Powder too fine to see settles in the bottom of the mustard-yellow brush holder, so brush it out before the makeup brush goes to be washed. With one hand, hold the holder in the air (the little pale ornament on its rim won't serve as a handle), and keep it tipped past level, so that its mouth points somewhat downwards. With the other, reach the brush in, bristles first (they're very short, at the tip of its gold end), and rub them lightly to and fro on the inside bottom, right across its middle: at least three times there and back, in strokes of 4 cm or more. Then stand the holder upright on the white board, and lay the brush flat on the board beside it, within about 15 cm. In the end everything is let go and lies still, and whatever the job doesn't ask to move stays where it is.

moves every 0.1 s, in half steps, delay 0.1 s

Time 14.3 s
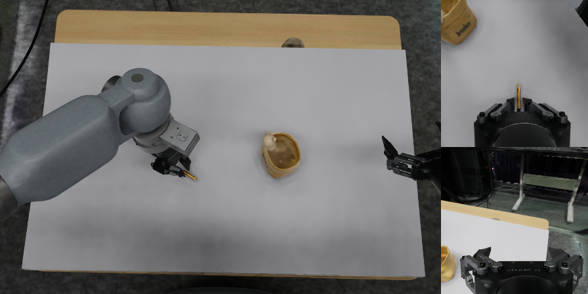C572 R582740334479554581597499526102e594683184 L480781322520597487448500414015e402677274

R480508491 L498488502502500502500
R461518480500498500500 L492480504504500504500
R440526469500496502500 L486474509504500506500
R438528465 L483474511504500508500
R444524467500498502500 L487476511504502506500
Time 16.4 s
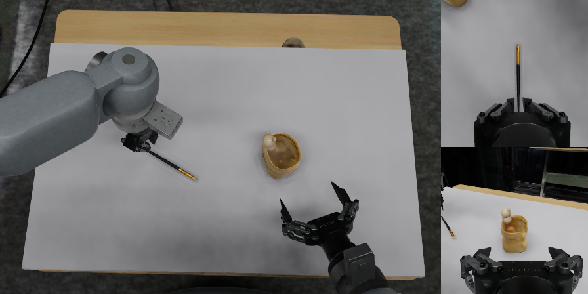C572 R537760310472551582595500532102e577682170 L462770333502600498448499415015e395664282

R486510509 L492508502
R488510507 L494508500
R488508507e509508514 L494508500500500502500
R488508507e513506515 L494510500e500490508
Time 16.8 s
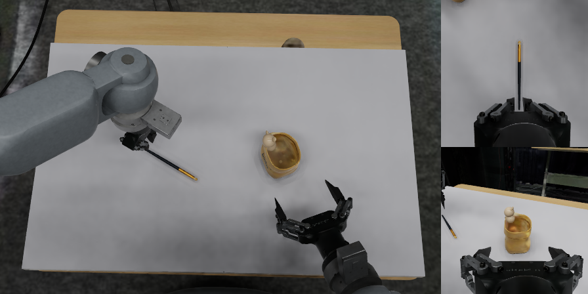C572 R534762311472550582594500533102e577684172 L461771334501600499448500414015e395664282

R488508507 L496510498502502502500e501490510
R492506504 L494504502
R498502502
hold
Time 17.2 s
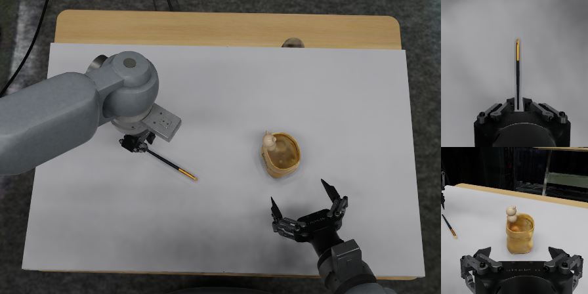C572 R533764312472550582594500533102e578685174 L460773334500600500448500415015e395663283

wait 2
R493510522500498502500 L498514502
R488520543 L498530502
R485528559500496500500 L498538498
R479534559 L497540488
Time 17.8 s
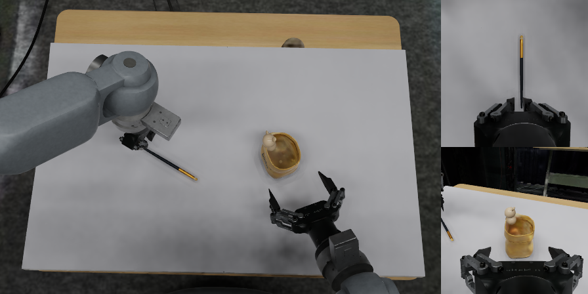C572 R531766318470550581594500534102e577688179 L460775336500600501448501415015e395663284

R486524543 L497528490
R486524535e506520544 L497522490
R484530541e507522552 L500520492
R486524539 L499520488
